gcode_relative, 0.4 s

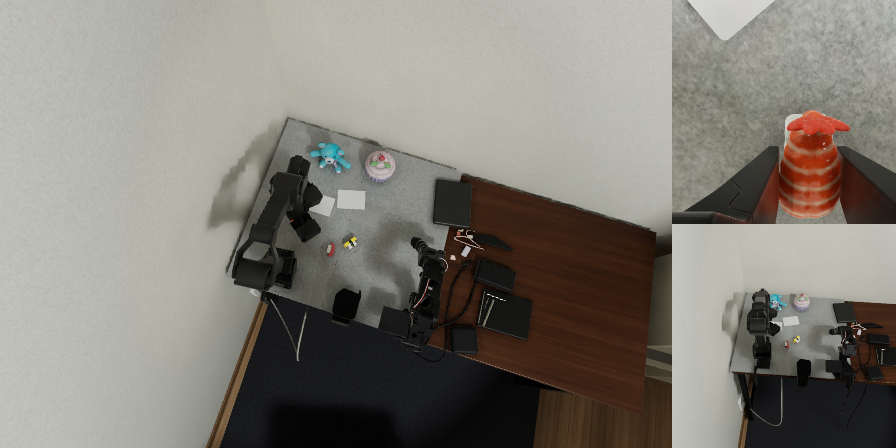R 169 11 50, -2 -1 -100, -64 -77 2, 18. Camera -168 -199 1183, 30 8 -95, 28 -96 1

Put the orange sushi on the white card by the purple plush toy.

G91 G1 X54.4 Y-40.5 Z4.5 A0.1 B0.2 C6.5 S0.0
